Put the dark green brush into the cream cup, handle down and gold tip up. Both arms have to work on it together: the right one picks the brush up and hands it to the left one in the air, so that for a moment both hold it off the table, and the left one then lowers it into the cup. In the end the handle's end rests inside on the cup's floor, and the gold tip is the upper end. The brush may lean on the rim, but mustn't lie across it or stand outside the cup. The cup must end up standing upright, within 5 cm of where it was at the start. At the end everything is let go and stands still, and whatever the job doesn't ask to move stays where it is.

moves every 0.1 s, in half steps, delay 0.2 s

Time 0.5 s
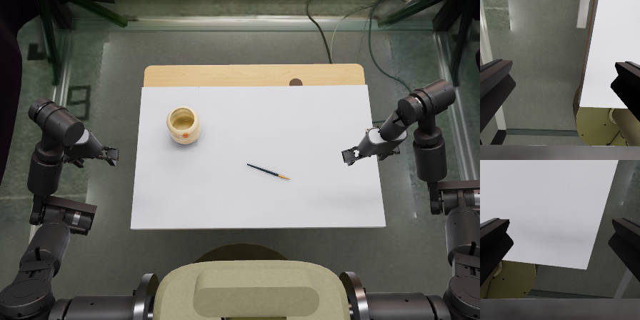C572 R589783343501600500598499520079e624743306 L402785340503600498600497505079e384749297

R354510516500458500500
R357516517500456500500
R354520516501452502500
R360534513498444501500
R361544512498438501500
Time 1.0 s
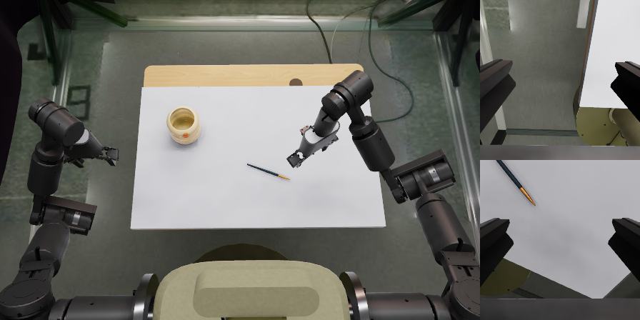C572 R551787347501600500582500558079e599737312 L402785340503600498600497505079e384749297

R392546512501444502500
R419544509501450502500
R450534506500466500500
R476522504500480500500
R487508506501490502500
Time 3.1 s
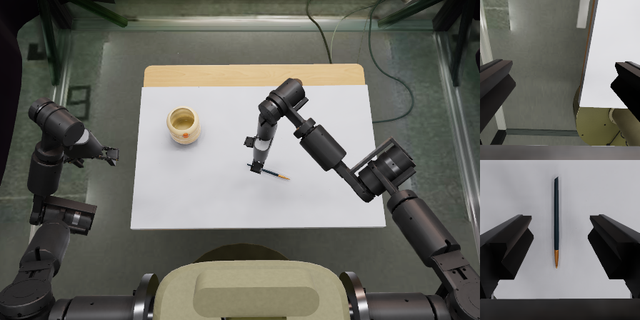C572 R521805350500600500535500594040e577729310 L402785340503600498600497505079e384749297

R505556496
R501538497
R500520500
R500508500
hold
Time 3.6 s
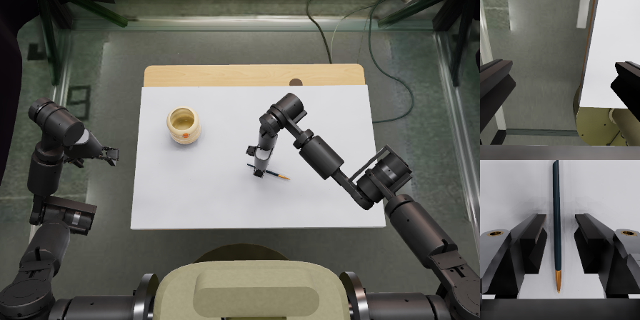C572 R523819349501600499537500593025e577735308 L402785340503600498600497505079e384749297

hold
hold
R500504500
R500504500
R500504500
R500504500
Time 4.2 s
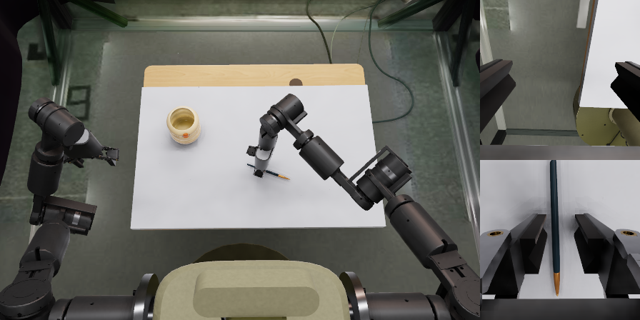C572 R523821349501600499537500593025e577735307 L402785340503600498600497505079e384749297

R500504500
R500506500
R499506498
R499504498
R500504500
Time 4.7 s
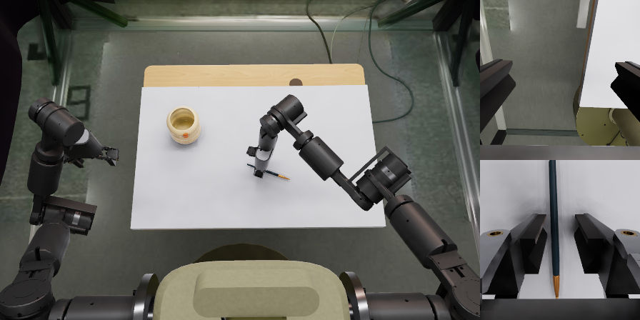C572 R523822349501600499537500593025e577735307 L402785340503600498600497505079e384749297

R500504500
R500504500
R500500500
hold
hold
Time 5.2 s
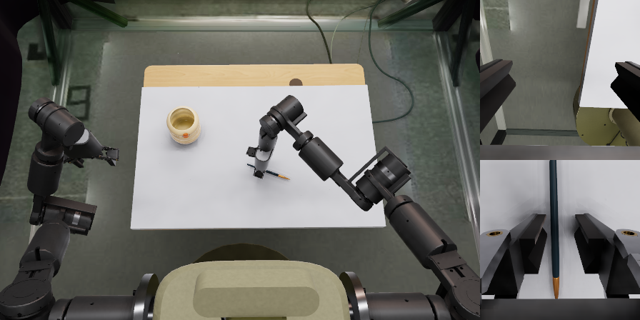C572 R523822349501600499536500593026e577735307 L402785340503600498600497505079e384749297

hold
R500498500
hold
R500498500500500500474
R500498500500500500474
R500500500500500500484
R500500500500500500495
R500498500500500500495
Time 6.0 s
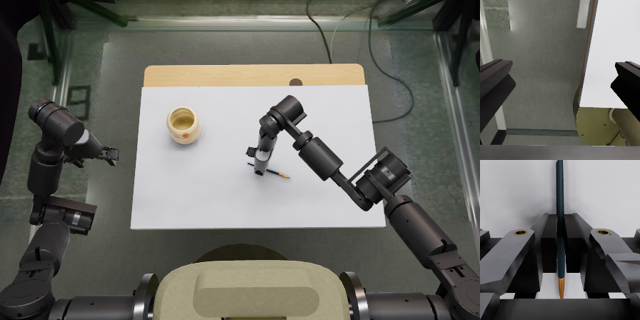C572 R523822349501600499536500593006e577735307 L402785340503600498600497505079e384749297

R500500500500500500495
R500486500501504502495 L508496503501502497500
R498468501502508504495 L514490507500506496500
R494456502506536515495 L531480515503512492500
R492450506509564525495 L547470523505516487500e491472519
R488450507506568530495 L552468525504518485469e485468520
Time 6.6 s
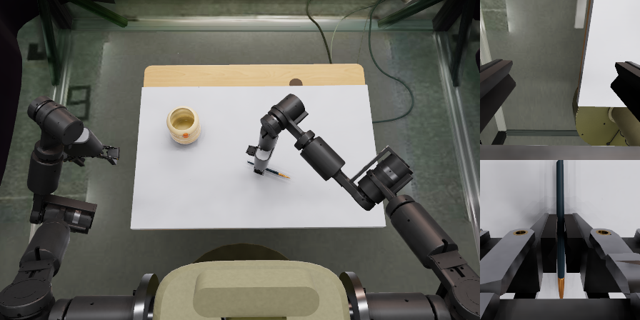C572 R522817349497600502544500590006e580737307 L404783341505600498600495502079e385748299

R487450510505566533495 L550468524505520487469
R481452511500566535495 L550468524505520487477
R479454511496566537495 L552470525507520486500
R477458512493564538495 L552472525509520485506e495478513
R473460514491564539495 L554472524508520483500e492478512
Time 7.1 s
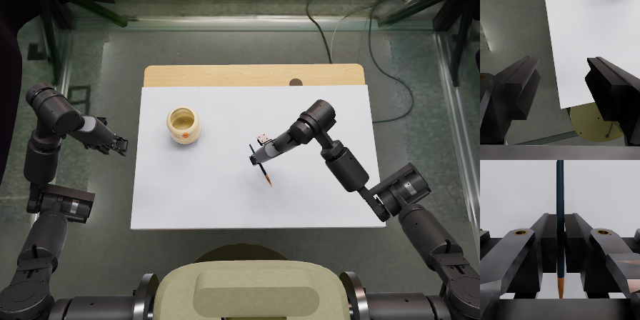C572 R517804351473595514588519544006e592750302 L418775347518598501597483484043e385742304

R471462515487562541495 L554472524508520483500
R469464514484558544495 L554472524511520484500
R468466516481556546495 L554474524513522484500
R464466518477556547495 L554476524513522484500
R464468518473554549495 L556478524513520484500
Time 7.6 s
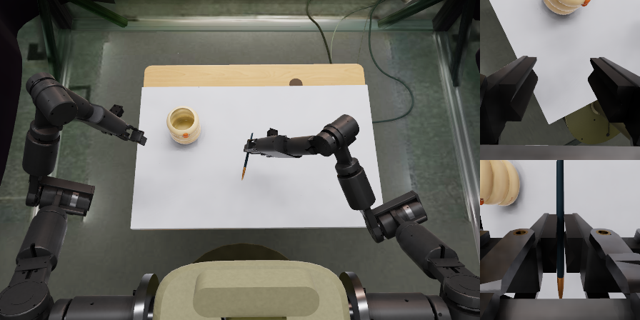C572 R509793356450582527582555485006e592761290 L432767354533594505588471463046e386738307

R464472518471550550495 L556478524514522483500
R462474519470546550495e474522450 L553482523515522485500
R460474518469544553495e477518453 L553484521515520485500
R462476519467542554495 L553486521517520484500
R462480519463538555495 L550488520517520484500
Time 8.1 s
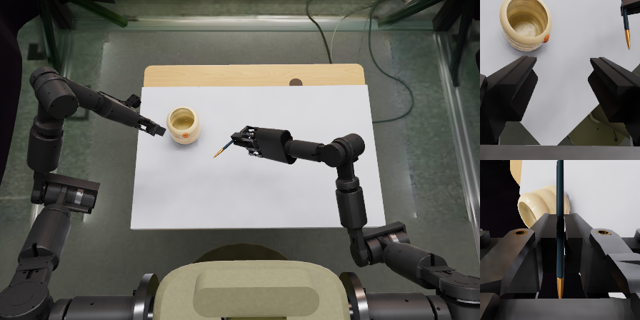C572 R499784362431562538530572437006e583768276 L447762360549587508573465441046e389737308

R462482519459534557495e477506462 L549490518517520484500
R462482519459530557495e489506470 L549494518519520483500
R466490517458526558495 L546496515519518483500
R466490517457524560495 L543498514520518485500
R473492514462518549495e492500486 L543500514520518485500
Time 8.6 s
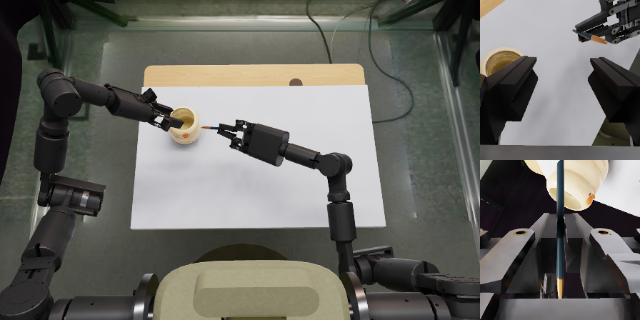C572 R489779367419537545472542414006e576771264 L461759366563576512554467422046e392741307

R481494511469512540495e513506499 L543502514520516485500
R487500506483506525495 L542506512521516484500
R493498505489502516495 L540508511521516484500
R496498502494500507495e526508509 L537510510522514486500
Re540512511 L536512508522512486500
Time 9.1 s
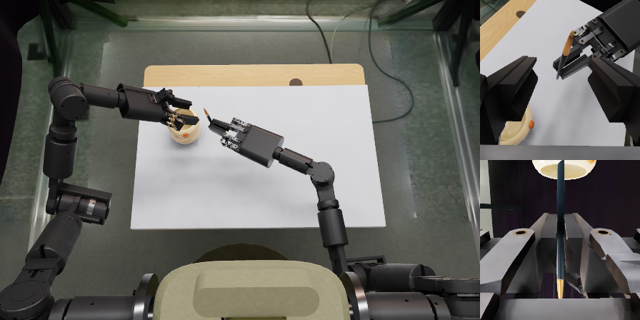C572 R483778370414519548452502412006e573771260 L472759369576563514535479409046e395747303

L535516506511508491500
L534516507503502497500
Re527506506 L522510506
Re533508510 L512508503
L505506502
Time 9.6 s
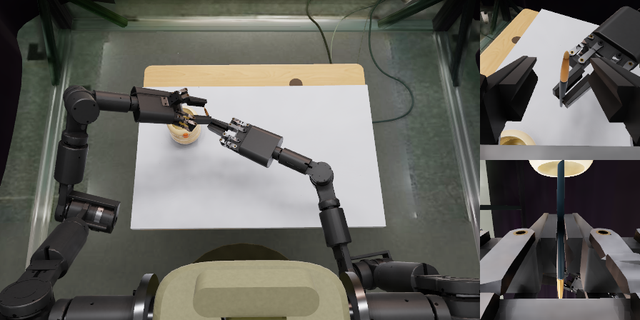C572 R483778370414518547452499412006e577772262 L482762372582554516526488404046e399752300

hold
hold
hold
hold
hold
hold
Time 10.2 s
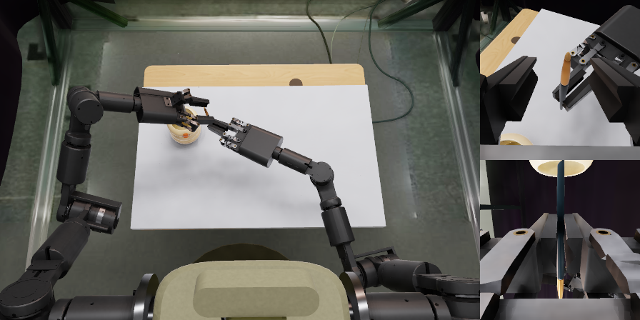C572 R483778370414518547452499412006e580773263 L483763372582554516526488404046e400752300

hold
hold
L498502496500500500460
L499504494500500500460
L500502496500500500464
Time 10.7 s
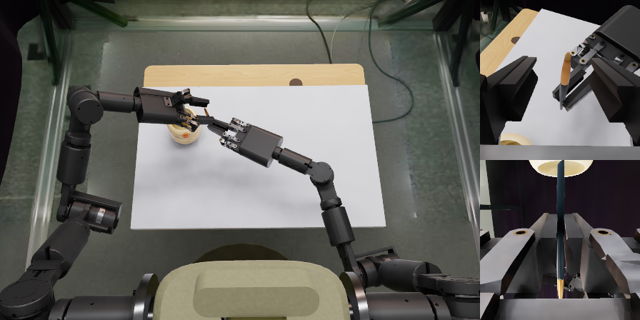C572 R483778370414518547452499412006e581773263 L483763372582554516526488404041e400752299

L500500500500500500484
L500500500500500500494
L500500500500500500494
L500500500500500500494
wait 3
R500500500500500500540
R500500500500500500540
R508496494500500500540 L489500509501500506494
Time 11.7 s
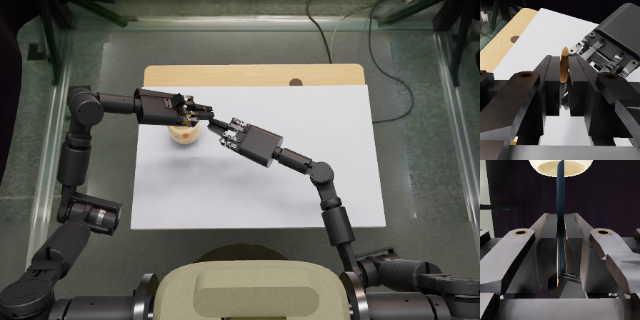C572 R483778370414518547452499412008e581773263 L483764372582554516526488404006e399752299

R518492490500500500538e533510496 L476500519503502512494
R535484480500500500525e548516490 L448502540504502524494
R552476473502500499515 L423504560504502535494
R545482474 L432500554505502533494
R536484478 L447498543504500524494
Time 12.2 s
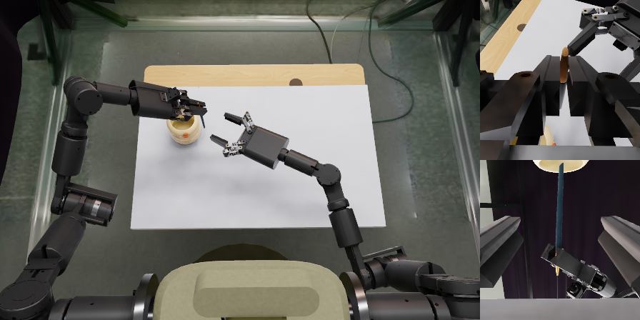C572 R488774367414517548452499412067e587775262 L475765377575565515526493404006e397745304

R522490486 L464498529503500516494
R515496494 L479500516500500511494
R507498497 L490498507
L497498503
hold
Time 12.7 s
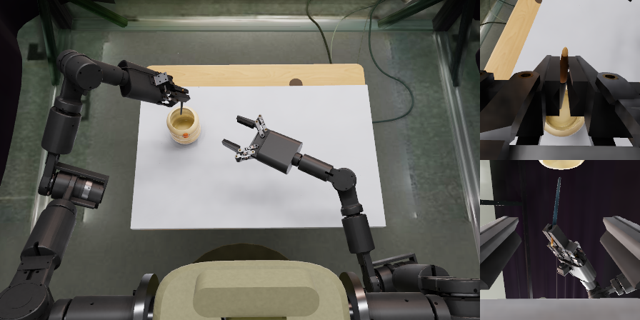C572 R496771363414517548452500412069e593777259 L464765386562577517526500404006e395733312

hold
hold
L499510498
L499522498
L501546497
L501566497
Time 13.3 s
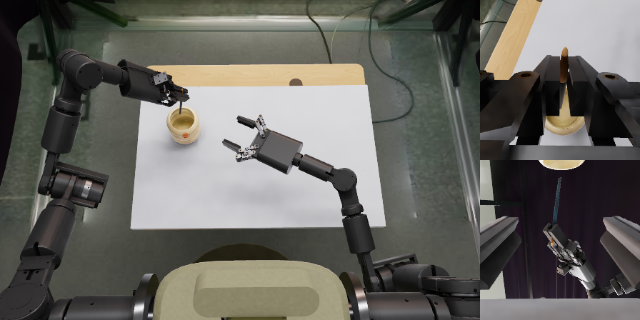C572 R496771363414517548452500412069e593777259 L464766386562577517526500404006e395733312

L501572497
L500572500
L500568500
L499562498
L500550500
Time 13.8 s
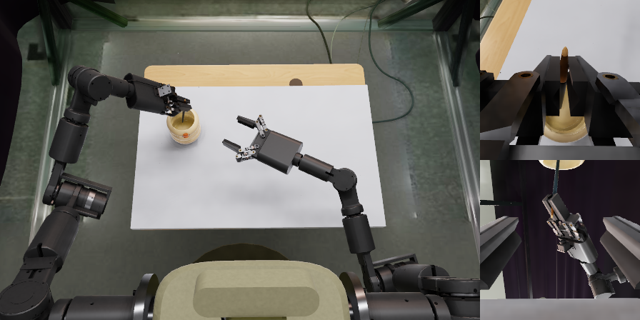C572 R496771363414517548452500412069e593777259 L464783386562577517526500403006e395741307

L500540500
L502526499
L502516499
L500506500
hold
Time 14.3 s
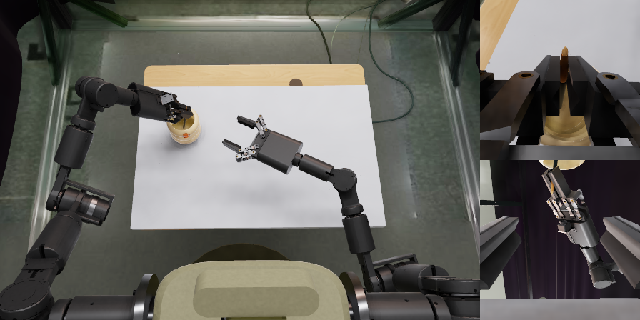C572 R496771363414517548452500412069e593777259 L464794386562577517526500404006e395745305

hold
hold
L500500500500500500529
L500500500500500500529
L497494499500500500525
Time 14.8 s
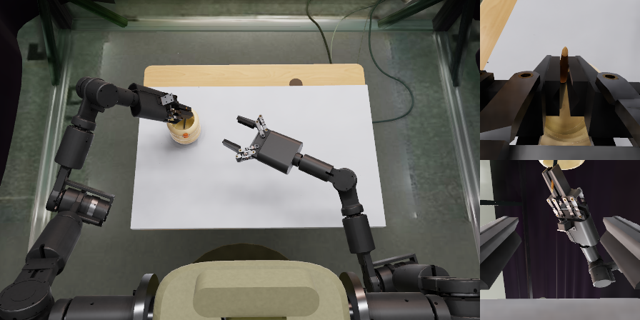C572 R496771363414517548452500412069e593777259 L464794386562577517526500404007e395745305

L492488497500500500508
L482476495
L473464494
L463450490500500500528
L456438489500500500528
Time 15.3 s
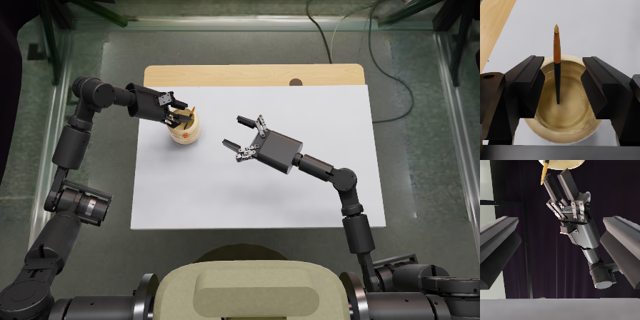C572 R496771363414517548452500412069e593777259 L461791384561577516526500403034e394744305

L461446491500500500521
L468456492500500500505
L480472494
L488482497
L496492500
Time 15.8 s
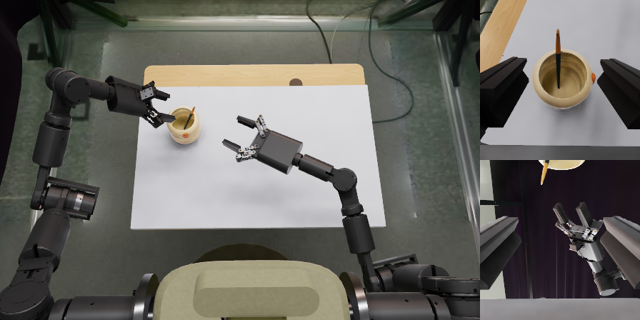C572 R496771363414517548452500412069e593777259 L452778382562577516526500403061e387741305

hold
hold
hold
hold
hold
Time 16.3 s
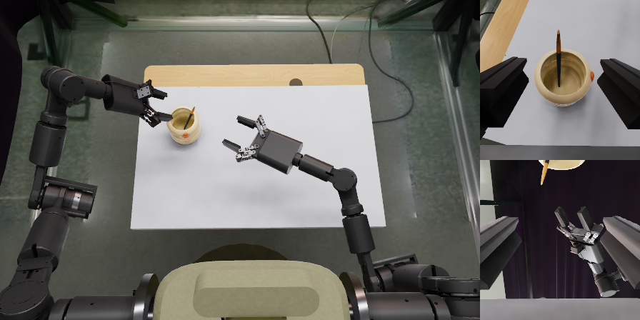C572 R496771363414517548452500412069e593777259 L451776382562577516526500403061e386740305

hold
hold
hold
hold
hold
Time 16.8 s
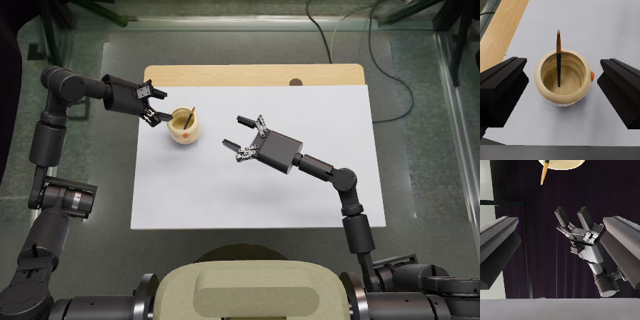C572 R496771363414517548452500412069e593777259 L451776382562577516526500403061e386740305

hold
hold
hold
